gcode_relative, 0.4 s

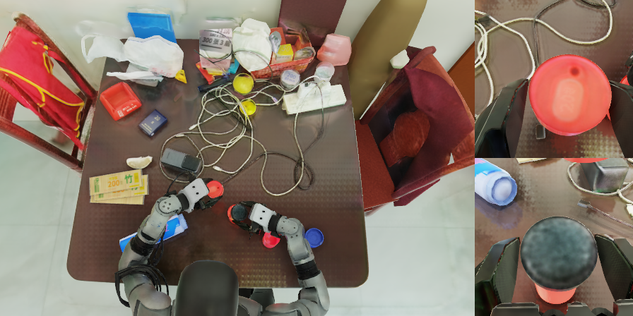R 283 -36 85, 29 89 -35, 95 -31 0, 53. L 339 41 127, 50 -73 -47, -84 -53 -7, 53. Camera 76 -40 1108, 35 2 -94, 6 -100 0

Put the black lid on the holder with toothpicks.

T1 G91 G1 X1.3 Y2.4 Z-4.4 A-0.2 B0.3 C0.0 S12.1
T2 G91 G1 X0.0 Y0.0 Z0.0 A0.0 B0.0 C0.0 S12.7
